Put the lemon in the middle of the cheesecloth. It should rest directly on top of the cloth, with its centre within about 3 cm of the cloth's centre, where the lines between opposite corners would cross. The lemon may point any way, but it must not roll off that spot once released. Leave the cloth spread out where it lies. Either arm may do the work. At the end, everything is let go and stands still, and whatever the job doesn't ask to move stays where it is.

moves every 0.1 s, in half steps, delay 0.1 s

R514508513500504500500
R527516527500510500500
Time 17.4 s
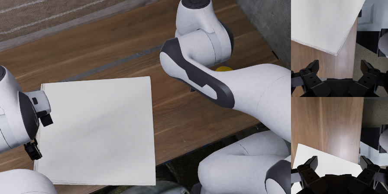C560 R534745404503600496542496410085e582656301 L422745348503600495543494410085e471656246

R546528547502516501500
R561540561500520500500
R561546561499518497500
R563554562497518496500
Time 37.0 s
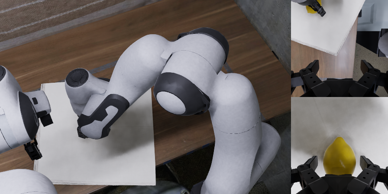C560 R451807393500600500468500405085e529663359 L422745348503600495543494410085e471656246

R503368495
R507354490
R511366487
R514386489
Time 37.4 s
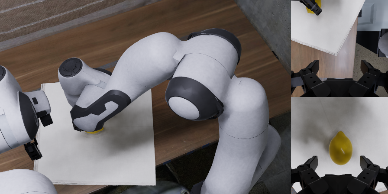C560 R450790394501600502467502406085e535658354 L422745348503600495543494410085e471656246

R514426489495496502500
R512460488495496502500
R511484487495496502500
R509494487493496501500
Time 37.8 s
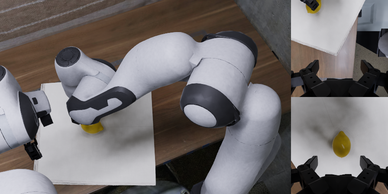C560 R451781394501600503467503406085e540655349 L422745348503600495543494410085e471656246

R507496486493496501500
R507496486495496502500
R506494487494496504500
R506494487494498504500
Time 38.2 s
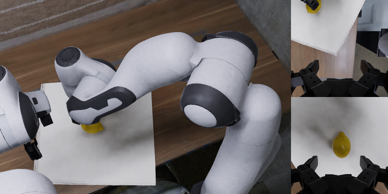C560 R451781394501600502467503406085e540655349 L422745348503600495543494410085e471656246

R506494487494498504500
R506494487494496504500
R506494487495496502500
R506494487495496502500
R506494487495496502500
R506494487495496502500
R506494487495496502500
R505494489495498502500
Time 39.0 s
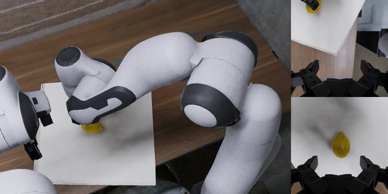C560 R451781393501600501468501405085e540655349 L422745348503600495543494410085e471656246

R506494492
R507494495
R506494496
R506494496
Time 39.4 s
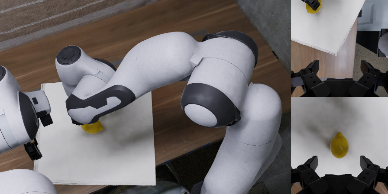C560 R451781393501600500468500405085e540655349 L422745348503600495543494410085e471656246

R506494496
R506494496
R506494496
R507494499
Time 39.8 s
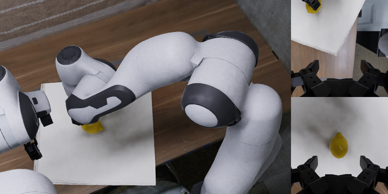C560 R451781392501600499468500405085e540655349 L422745348503600495543494410085e471656246

done
